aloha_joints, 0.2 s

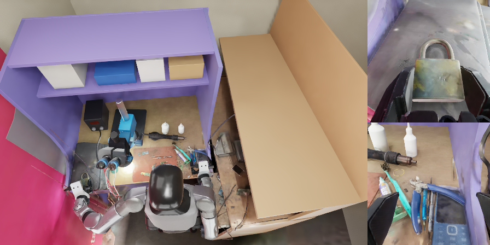R joints 27 -7 6 -44 6 28 5, 234 -144 86, 93 13 -33, 15 -99 2, 81. L joints 35 56 14 36 -72 -20 -36, 132 464 43, 87 22 -44, 25 -97 3, 44. Camera -181 -48 1204, 50 -1 -87, -1 -100 0
[0.608, 0.978, 0.238, 0.626, -1.258, -0.345, -0.634, 0.54, 0.468, -0.130, 0.099, -0.768, 0.100, 0.487, 0.084, 1.00]

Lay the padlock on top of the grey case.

[0.609, 0.986, 0.242, 0.647, -1.256, -0.349, -0.636, 0.00, 0.468, -0.130, 0.099, -0.768, 0.100, 0.487, 0.084, 1.00]
